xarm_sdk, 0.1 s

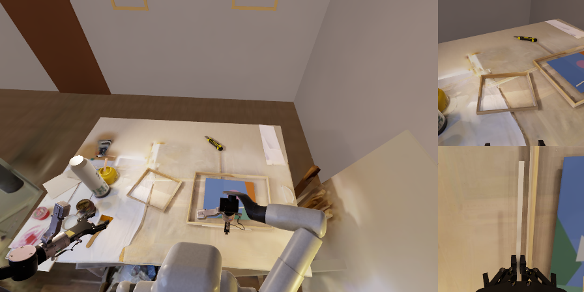R 330 -104 45, 0 0 -100, 100 -4 0, 4. L 256 435 265, 77 -30 -57, -37 -93 -1, 71. Camera -44 -60 1093, 66 2 -75, 5 -100 2
right.set_servo_cartesian([330.4, -103.8, 45.1, -180.0, 0.3, 87.8])
right.set_gripper_position(53)
left.set_servo_cartesian([256.4, 435.2, 265.1, -179.1, -55.6, -22.5])
left.set_gripper_position(850)

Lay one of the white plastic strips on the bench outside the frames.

right.set_servo_cartesian([322.5, -102.1, 31.6, -179.5, -0.1, 87.7])
right.set_gripper_position(0)
